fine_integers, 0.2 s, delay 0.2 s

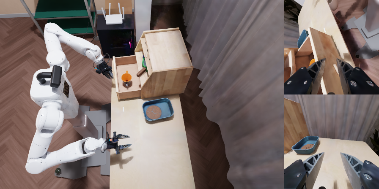R 416 -293 187, 93 15 -35, 16 -99 -1, 45. L 296 266 138, 41 -45 -79, -75 32 -58, 29. Camera 472 -586 1431, 5 46 -89, 100 -9 1
41642,-29311,18723,-24935,-1930,-17362,4501,29643,26580,13758,-14754,24462,-9638,2893

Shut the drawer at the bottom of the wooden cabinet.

41638,-29312,18717,-24947,-1941,-17369,4614,32396,26804,13373,-14764,24311,-9700,0
